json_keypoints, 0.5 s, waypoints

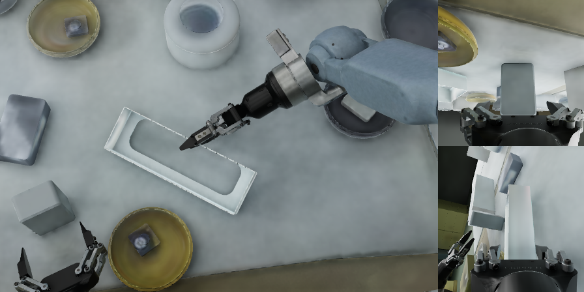R 466 59 50, -25 90 -36, 34 -27 -90, 59. L 339 298 91, 87 24 -43, -26 96 0, 94. Camera 104 74 1011, 34 -6 -94, -18 -98 0
{"right": {"points": [495.6, -48.7, 93.0, 452.7, 69.9, 85.5, 479.7, 48.7, 14.0]}, "left": {"points": [234.3, 269.0, 142.4, 323.8, 352.8, 90.9, 354.1, 242.5, 91.0]}}

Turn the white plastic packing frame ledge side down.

{"right": {"points": [497.2, -58.6, 98.1, 453.9, 60.0, 91.3, 481.7, 39.1, 19.3]}, "left": {"points": [244.0, 271.6, 134.2, 333.5, 355.1, 82.6, 363.6, 245.4, 82.8]}}
